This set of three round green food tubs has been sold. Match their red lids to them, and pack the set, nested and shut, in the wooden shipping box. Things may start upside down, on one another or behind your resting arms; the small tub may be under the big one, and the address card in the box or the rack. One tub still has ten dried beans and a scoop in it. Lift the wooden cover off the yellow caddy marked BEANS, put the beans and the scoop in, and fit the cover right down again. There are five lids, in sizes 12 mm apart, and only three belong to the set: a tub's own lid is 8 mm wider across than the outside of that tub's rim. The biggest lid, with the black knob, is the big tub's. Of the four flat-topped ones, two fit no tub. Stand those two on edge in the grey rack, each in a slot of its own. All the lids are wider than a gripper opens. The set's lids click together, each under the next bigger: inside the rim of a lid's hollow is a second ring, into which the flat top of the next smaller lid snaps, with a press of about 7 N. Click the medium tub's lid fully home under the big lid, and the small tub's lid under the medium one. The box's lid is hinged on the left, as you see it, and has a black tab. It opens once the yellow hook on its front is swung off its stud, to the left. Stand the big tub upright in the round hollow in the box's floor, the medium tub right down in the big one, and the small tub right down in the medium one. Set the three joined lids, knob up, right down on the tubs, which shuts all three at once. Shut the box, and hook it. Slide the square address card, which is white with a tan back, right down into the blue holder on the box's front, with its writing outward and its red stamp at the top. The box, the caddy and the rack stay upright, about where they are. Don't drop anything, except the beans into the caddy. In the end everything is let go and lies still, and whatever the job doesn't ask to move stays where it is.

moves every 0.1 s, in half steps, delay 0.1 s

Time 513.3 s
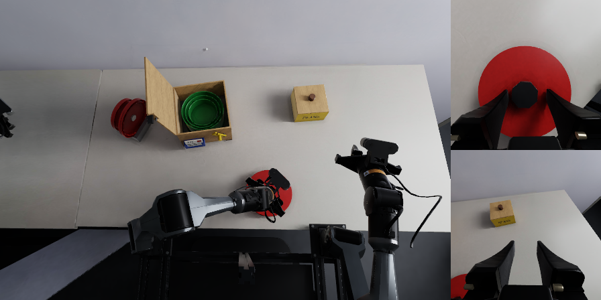C572 R590697313518566573597499476036 L526748290528593524567500425064

L502496509
L502496509
L501496507
L501498504
hold
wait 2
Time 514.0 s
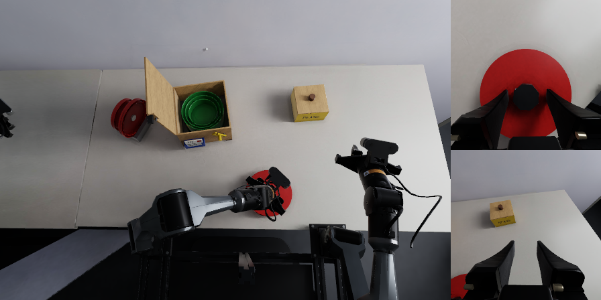C572 R590697313518566573597499476036 L527748291528593525567499426064

L499500501501500501460
L499502501501500501460
L499502501501500501460
L499502499501502501460
L499502499501502501460
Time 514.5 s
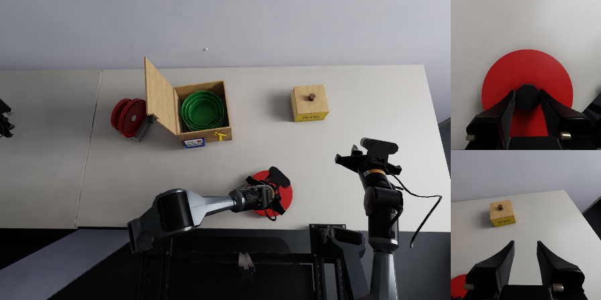C572 R590697313518566573597499476036 L527748291528593525567500426041

L499502499501502501460
L499480501
L498460504
L493440531500494500490
L492420556500488497490
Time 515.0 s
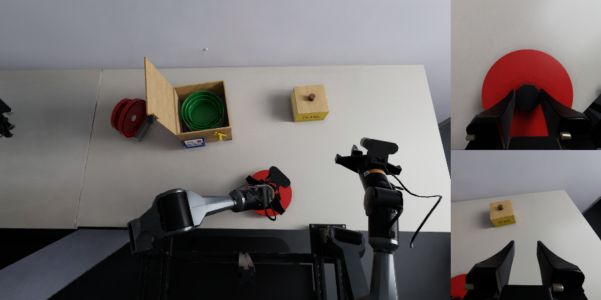C572 R590697313518566573597499476036 L526747292526593525567502426041

L492402589502482490490
L490394607503480486490
L486390611505482482490
L484386607505484482490
L479384601508486482490
